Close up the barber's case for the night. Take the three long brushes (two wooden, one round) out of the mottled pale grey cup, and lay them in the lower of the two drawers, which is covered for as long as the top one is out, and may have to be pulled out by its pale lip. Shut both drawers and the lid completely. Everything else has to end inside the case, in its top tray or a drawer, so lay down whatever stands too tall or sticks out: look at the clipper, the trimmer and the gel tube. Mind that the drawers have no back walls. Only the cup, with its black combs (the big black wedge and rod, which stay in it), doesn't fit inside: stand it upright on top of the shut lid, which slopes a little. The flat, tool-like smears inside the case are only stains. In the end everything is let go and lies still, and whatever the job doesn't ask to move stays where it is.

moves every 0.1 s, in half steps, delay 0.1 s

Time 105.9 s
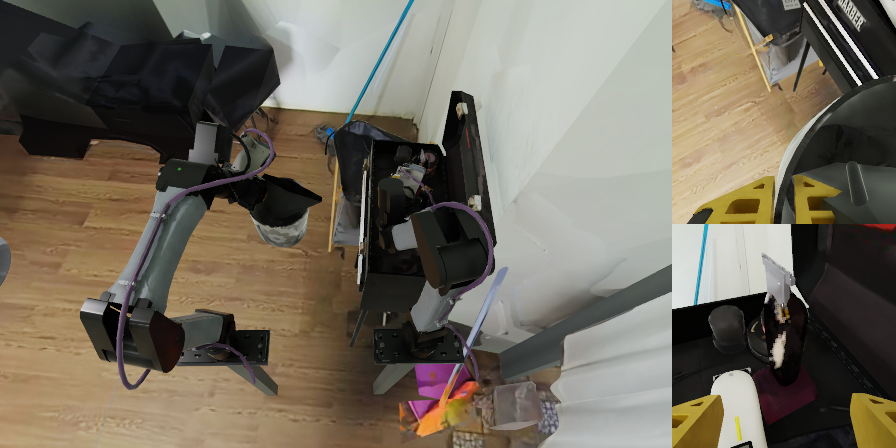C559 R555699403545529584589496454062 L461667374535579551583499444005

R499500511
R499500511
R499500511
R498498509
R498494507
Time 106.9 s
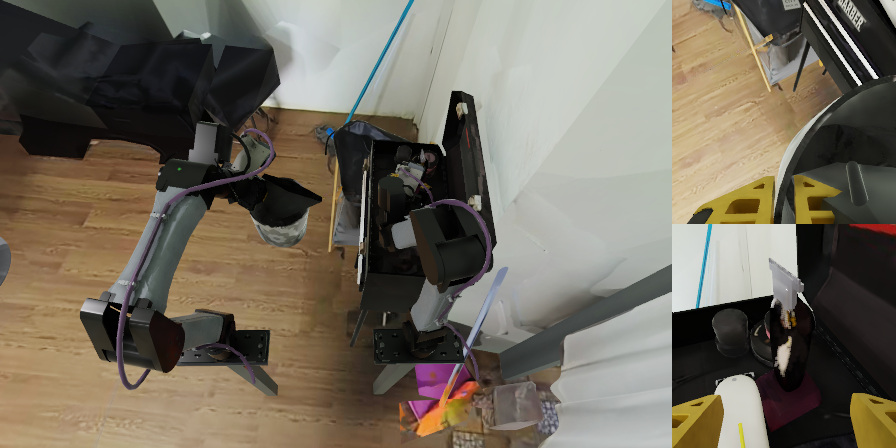C559 R555699405544528585589495455062 L461667374535579551583499444005

hold
R512508517
R523514535
R535518554
R536518564
R527514561
R520512552
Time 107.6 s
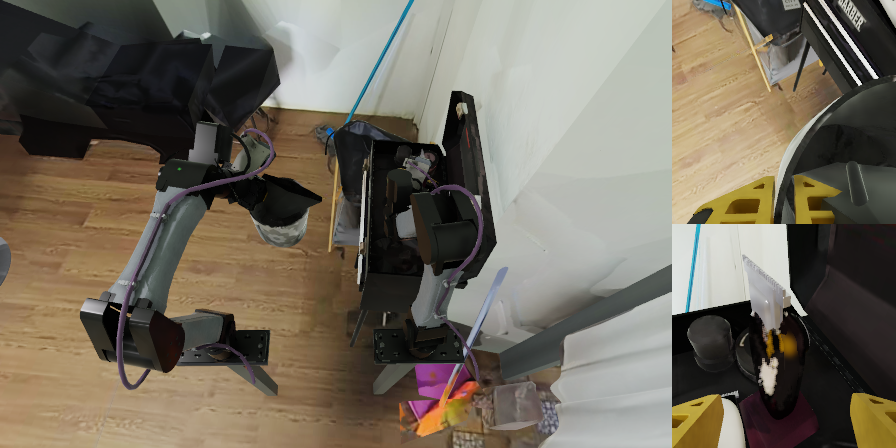C559 R562703413547529584588495453062 L461667374535579551583499444005

R513508542
R509508537
R503504524
R498504513
R497502503
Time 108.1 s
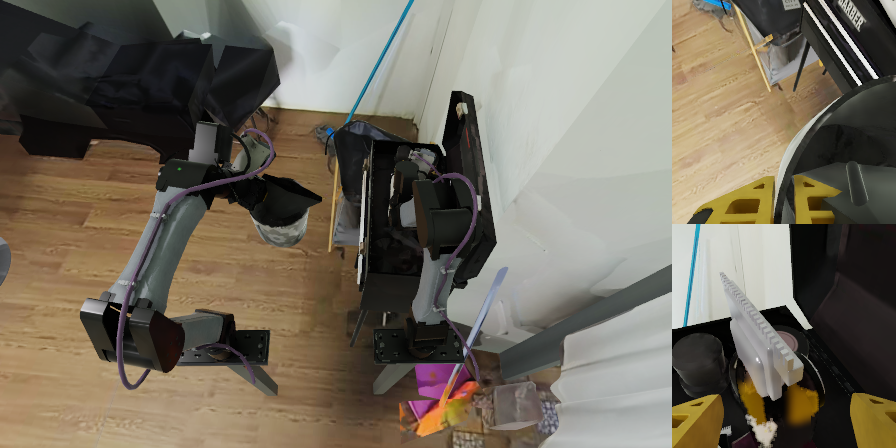C559 R566705420546529584588495454062 L461667374535579551583499444005

hold
R499500502502500499460
R498502501502500499460
R500502500502500499460
R500502500500502500461
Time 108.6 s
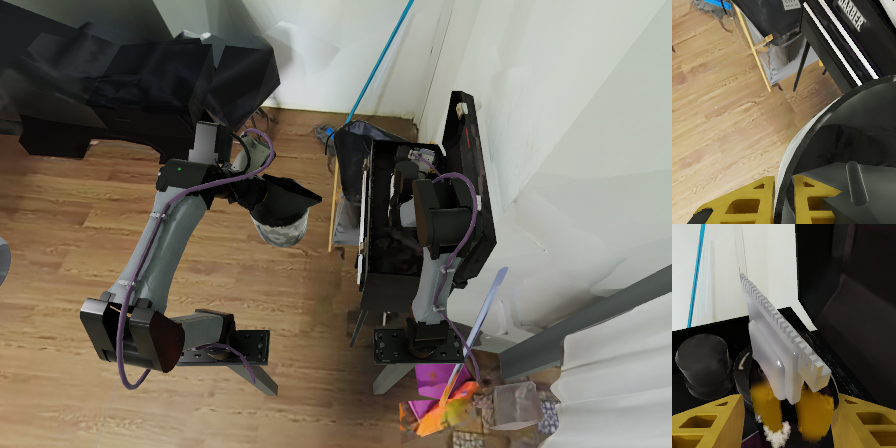C559 R565705421545528585589496455040 L461667374535579551583499444005

R499502498500502500461
R499502498500502500461
R499476498
R501448498
R501426498
R501404498
R502408501506502500490
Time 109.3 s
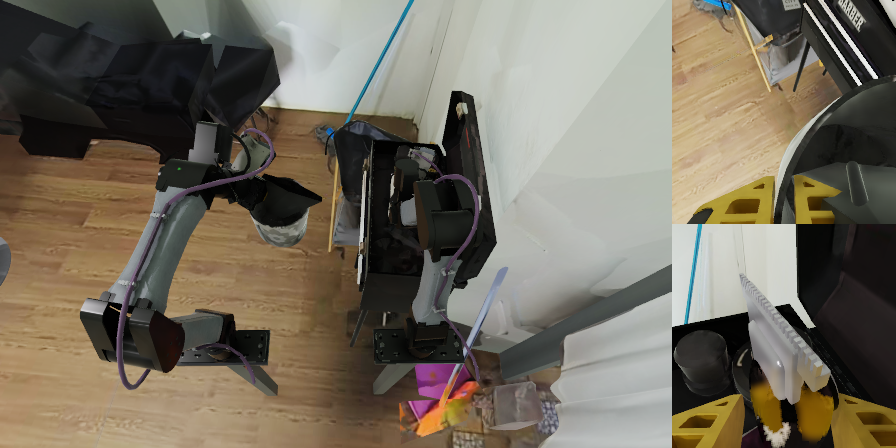C559 R565704421545531584589493455040 L461667374535579551583499444005

R503422503511502501490
R502446499509502502490
R499458498508502500490
R500452500511502501490
R501448502513502500490
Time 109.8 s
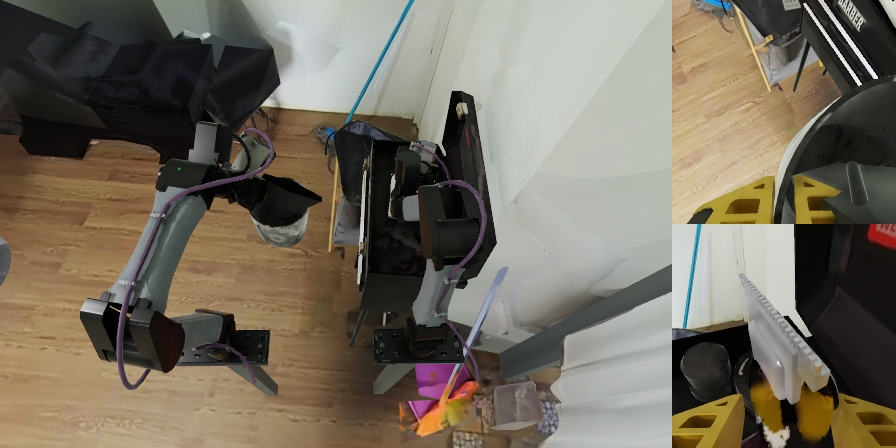C559 R565699421545533583589492455040 L461667374535579551583499444005

R502450501513502500490
R501458504511502501490
R503474503506502500490
R502492501
hold
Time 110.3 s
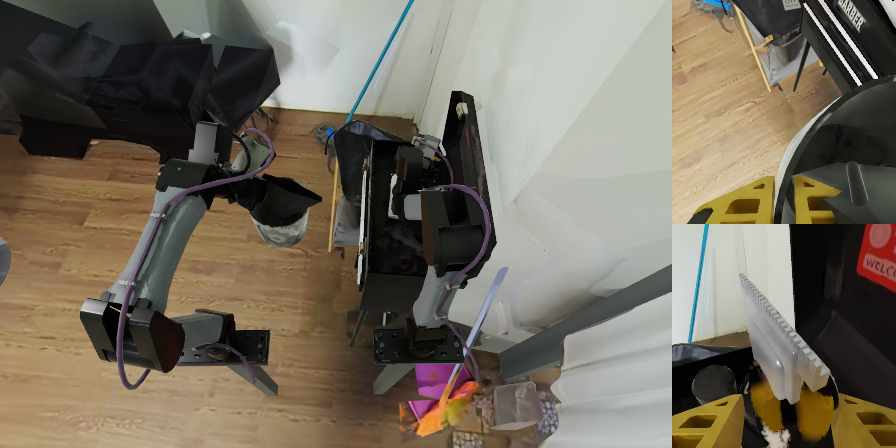C559 R565693421545528585589495455040 L461667374535579551583499444005

R502504499
hold
hold
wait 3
R497506489490498503490
R496508478481498506490
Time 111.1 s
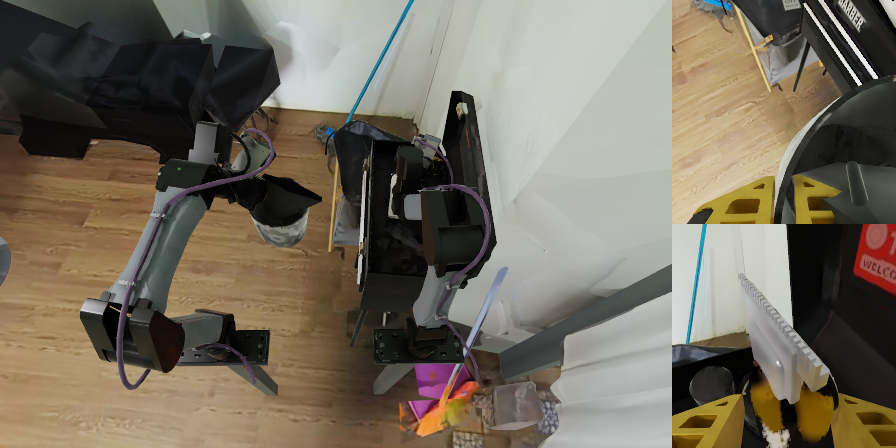C559 R565693421545528584589495454040 L461667374535579551583499444005

R492510461466498510490
R489508451458496515490
R487514443451494517490
R483530436443492519490
R479548429435492522490
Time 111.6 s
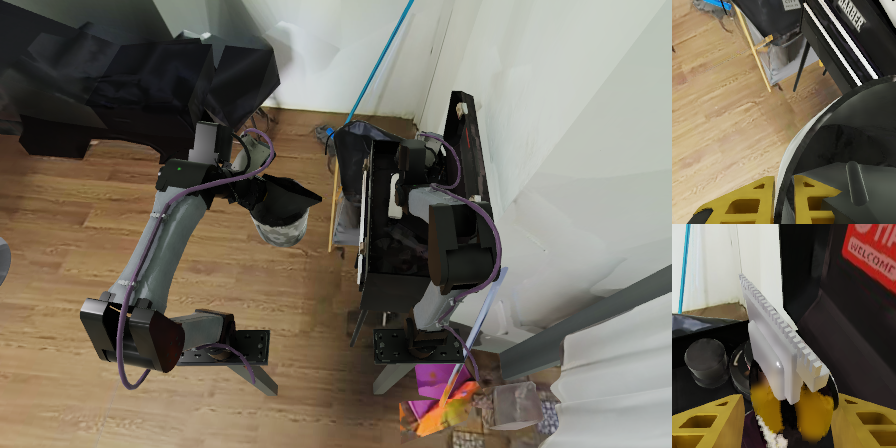C559 R565690415544545578589490455040 L461667374535579551583499444005

R479554423432492523490
R481554418432494523490
R482548413432494523490
R484544411432496523490
R483542409432496523490
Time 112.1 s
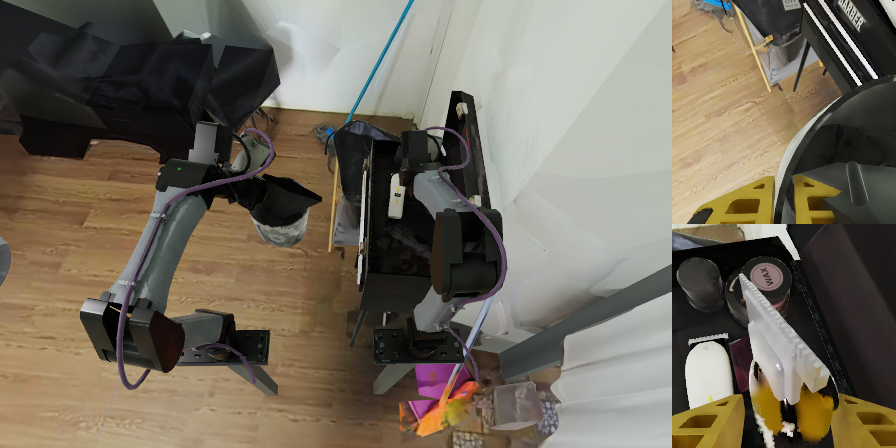C559 R562693405536572559592484463040 L461667374535579551583499444005

R484546407430496523490
R483554403425496523490
R482562399421496522490
R481566395419496522490
R480562391419496522490
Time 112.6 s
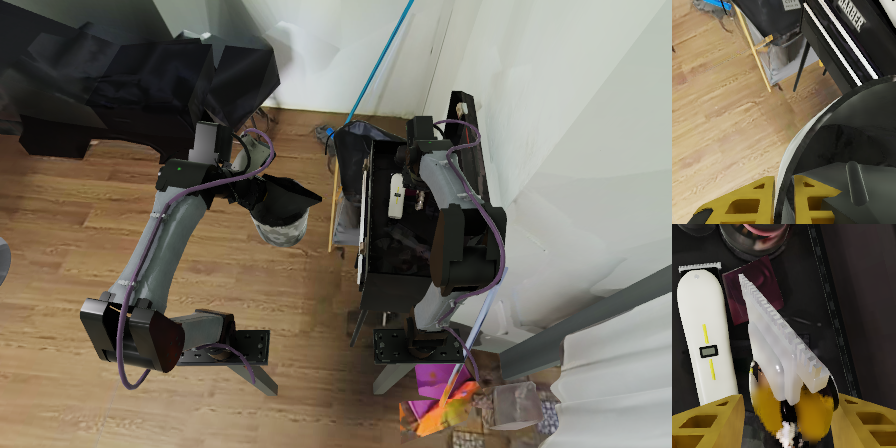C559 R561693395527590535594483470040 L461667374535579551583499444005

R481554389419496522490
R478548387419494522490
R478544385417494523490
R477542382415494524490
R478540379415494524490
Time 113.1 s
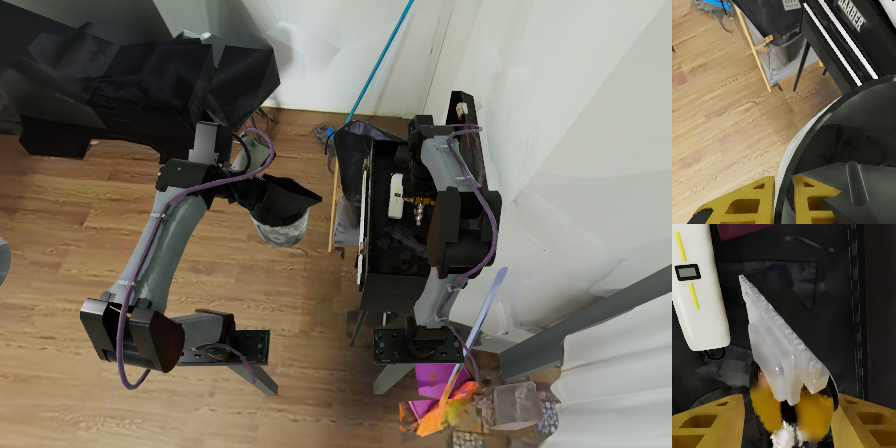C559 R559697386519598505596483477040 L461667374535579551583499444005

R480560391427496520490
R483576403438496517490
R486588419450498515490
R488592424456500513490
R487578437464500511490
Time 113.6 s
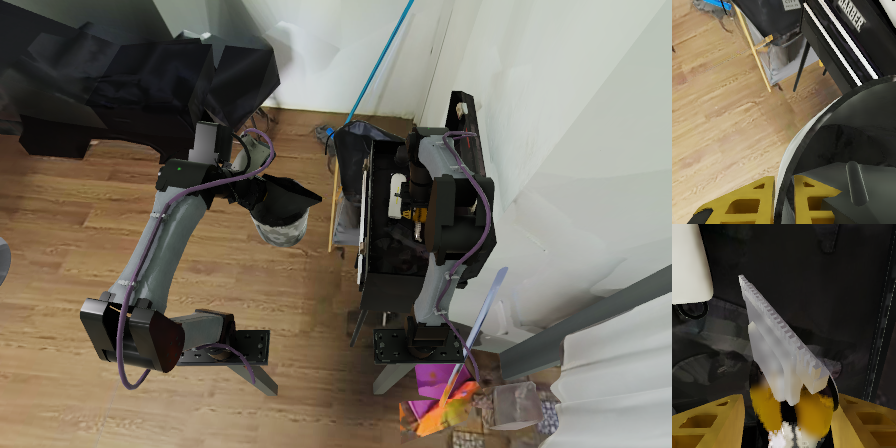C559 R558706378513598484597484483040 L461667374535579551583499444005

R488568445469500509490
R488560445471500509490
R489560443469500509490
R488554439467500510490
R488552439467500510490
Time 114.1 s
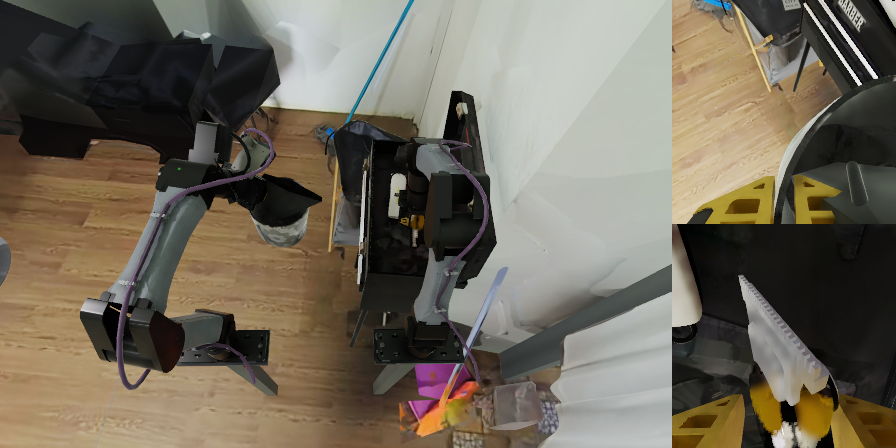C559 R558714378513598484597484483040 L461667374535579551583499444005

R487548437467500510490
R489548435466500510490
R488550433465500509490
R487550431465500509490
R489546430465500509490
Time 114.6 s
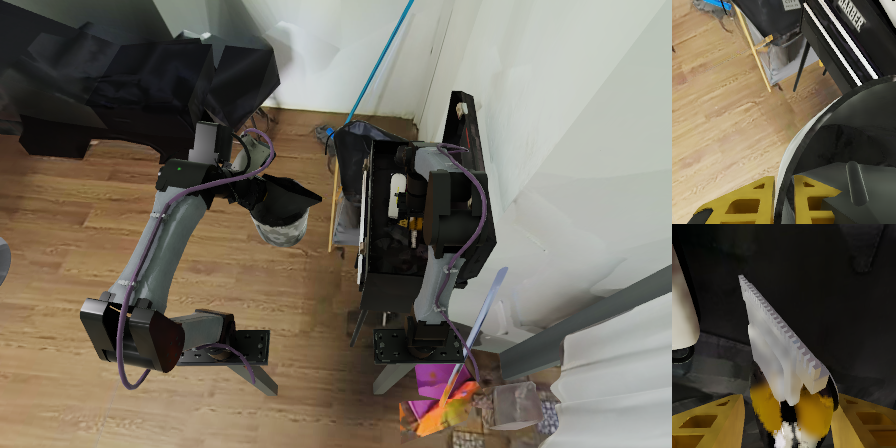C559 R558717379513598484597485483040 L461667374535579551583499444005

R487538431465500509490
R488534433465500509490
R489532430465500509490
R489530430465500509490
R489530430465500509490
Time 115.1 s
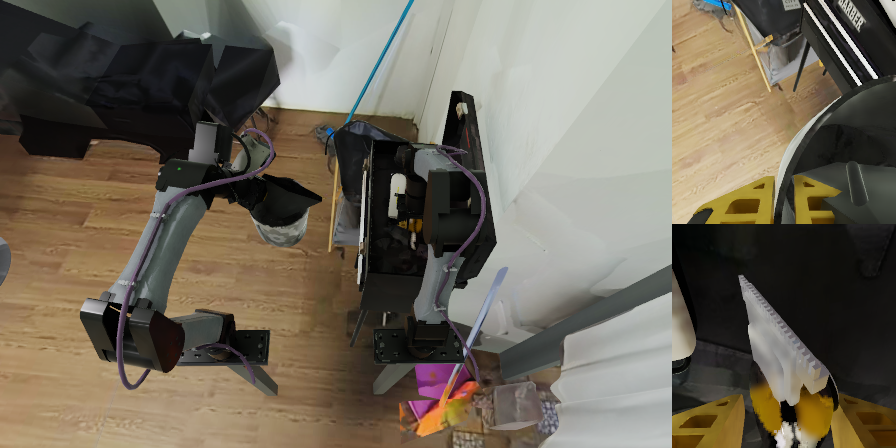C559 R558719379513598484597485483040 L461667374535579551583499444005

R489524435469500507490
R492514446475502508490
R494508458481502506490
R496502474487502504490
R498496486492500500490
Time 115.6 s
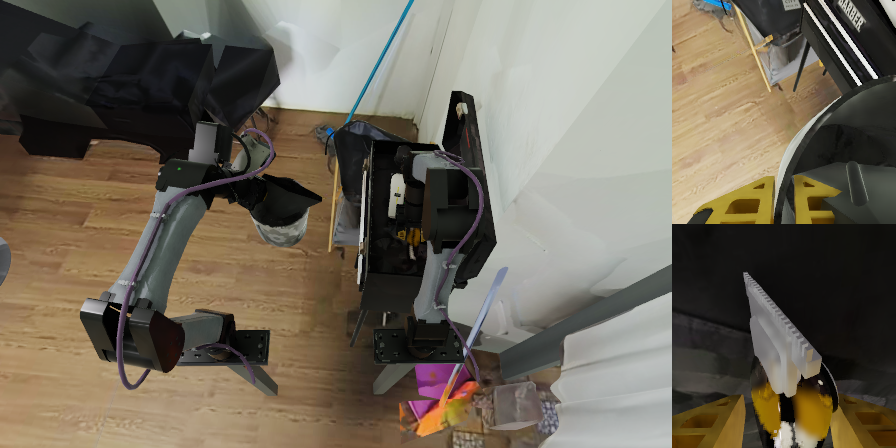C559 R557723372510596473598486485039 L461667374535579551583500444005

R499496490
R499496490
R499496490
R501496496
hold
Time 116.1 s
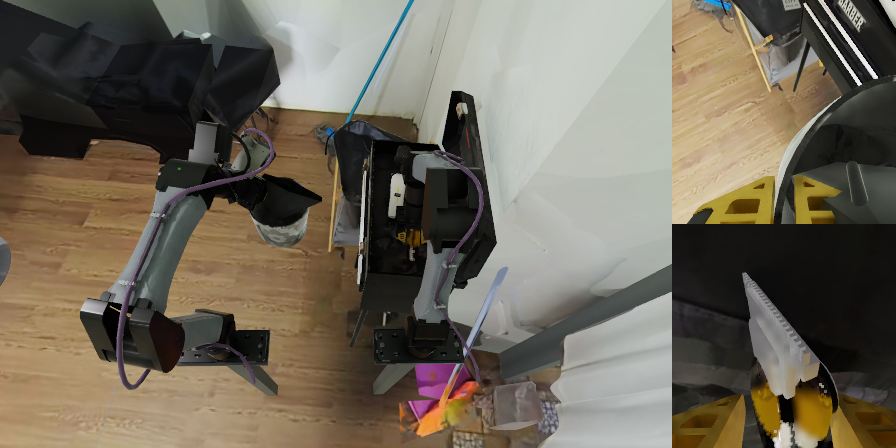C559 R557723370509595470598486485039 L461667374535579551583500444005

R501498504
R502498506
R502498508
R500498506
R500498506
R502498506
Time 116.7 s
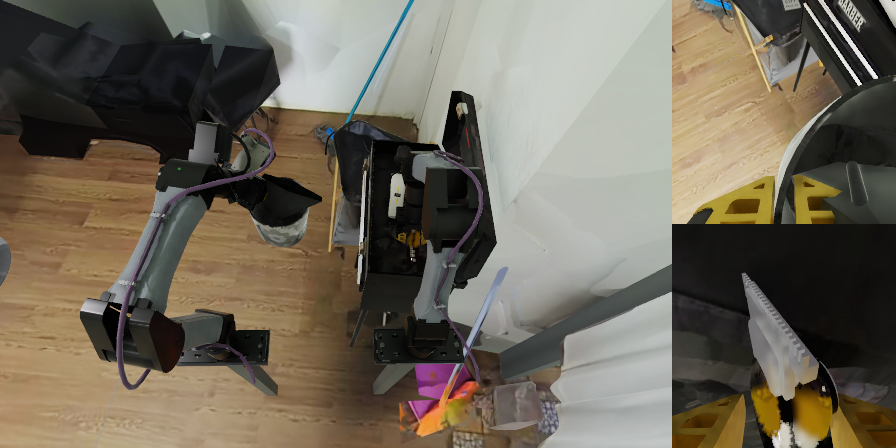C559 R557723370509594468598485485039 L461667374535579551583500444005

R502498506
R500498506
R500498506504500501518
R500498506504500501518
R500498506504500501516
R500498506
R500498506
R500498506
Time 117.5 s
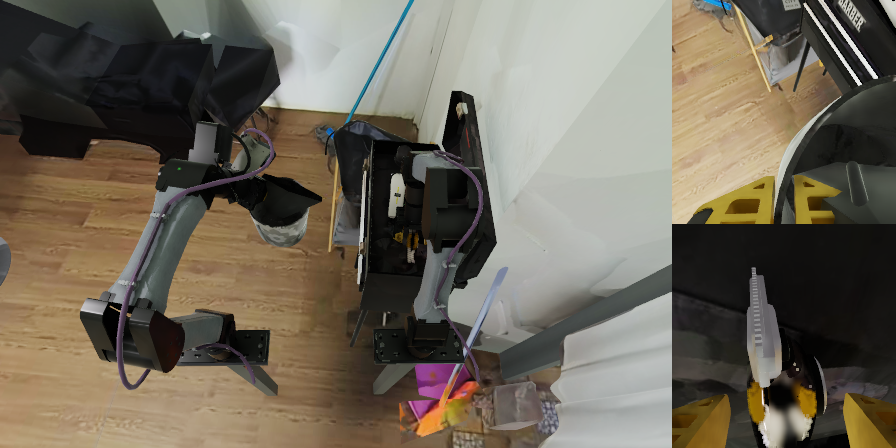C559 R557723370509594468598485485055 L461667374535579551583500444005

R500472506
R500446506
R499406511508500500500
R497374509512498498500
R491368517524496497500
R484376522534496496500
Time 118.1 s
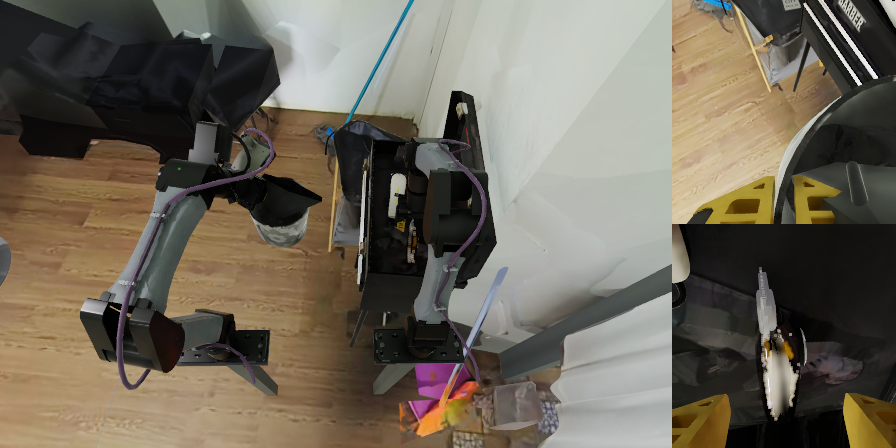C559 R557711374509596475598486484055 L461667374535579551583500444005

R482386522539494497505
R482388531543492495505
R490380536546494494500
R496370537548494494500
R504362532548492492500
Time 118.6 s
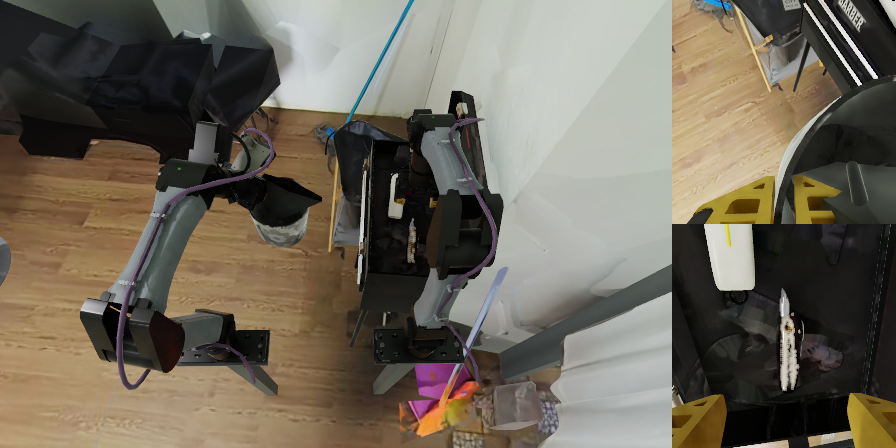C559 R553688381509600501599491485060 L461667374535579551583500444005

R511358528548492492500
R518360526547490490505
R526360525547490490505
R550388520542492494505
R574416515539494497500
